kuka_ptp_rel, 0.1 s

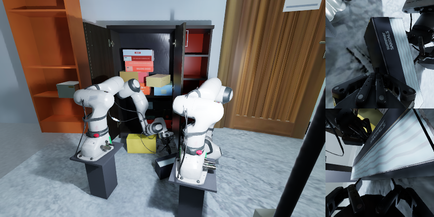R joints -19 73 3 -122 76 129 -125, 258 -192 79, -8 84 -53, 37 -47 -80, 86. L joints -2 78 -31 -106 15 168 36, 352 -102 89, -31 -40 -86, -83 -34 45, 1. Camera -730 -333 921, 91 26 -33, 27 -96 1

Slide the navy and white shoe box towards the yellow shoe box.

R: PTP_REL {A1 -0.34, A2 -0.02, A3 0.33, A4 -0.11, A5 -0.03, A6 0.46, A7 0.00}
R: GRIP(86.5)
L: PTP_REL {A1 0.25, A2 0.15, A3 -0.09, A4 0.03, A5 0.98, A6 -0.04, A7 -0.73}
L: GRIP(0.1)
